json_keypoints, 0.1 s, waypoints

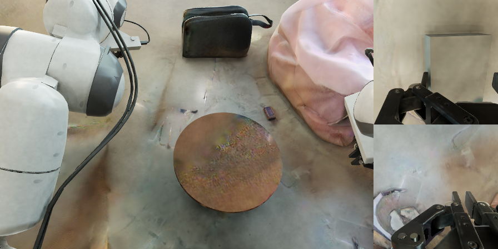R 350 -397 220, 0 2 -100, 99 13 1, 14. L 690 332 28, -18 24 -95, -53 80 30, 88. Camera -14 -1 859, 53 1 -85, 11 -99 6
{"right": {"points": [349.2, -399.8, 340.3, 332.5, -399.5, 220.2, 366.6, -395.1, 220.4]}, "left": {"points": [711.7, 303.6, 142.2, 661.3, 374.9, 43.8, 718.1, 289.4, 11.6]}}

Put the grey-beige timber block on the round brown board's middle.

{"right": {"points": [349.0, -401.3, 340.4, 332.1, -400.4, 220.4, 365.9, -396.0, 220.5]}, "left": {"points": [693.6, 338.2, 142.5, 654.3, 396.1, 31.2, 712.8, 307.1, 16.2]}}
